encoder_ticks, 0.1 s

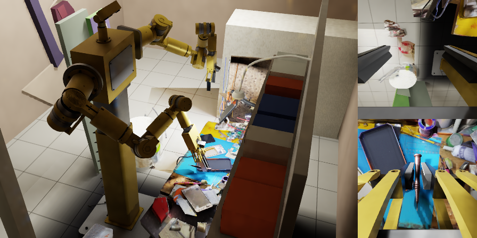R joints -39 86 47 -81 16 105 55, 506 -118 53, 41 0 -91, 0 -100 0, 14. L joints 33 50 -64 -114 -76 136 -70, 359 487 148, 3 0 -100, 2 -100 0, 91. Camera 860 -1475 1290, -28 78 -56, 94 34 0
1603,3028,2582,1121,2226,3238,2672,14,2421,2611,1325,748,1179,3595,1254,91

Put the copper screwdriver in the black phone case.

1647,3047,2596,1245,2265,3128,2516,0,2421,2611,1325,748,1179,3595,1254,91
